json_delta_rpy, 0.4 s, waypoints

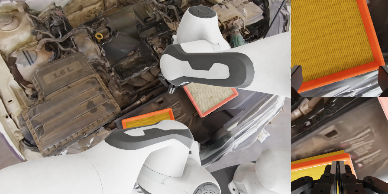R 369 -150 163, -14 16 -98, -21 -97 -13, 1. L 146 -94 102, 43 3 -90, -22 -97 -14, 85. Camera 39 16 896, 39 -8 -92, -20 -98 0

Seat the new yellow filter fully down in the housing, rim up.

{"right": {"position": {"x": -23.6, "y": 75.7, "z": -5.7}, "rotation": {"roll": -3.8, "pitch": -0.5, "yaw": 12.2}, "grip": 0.00}, "left": {"position": {"x": -41.2, "y": 22.9, "z": -10.8}, "rotation": {"roll": -3.5, "pitch": -0.1, "yaw": 13.2}}}
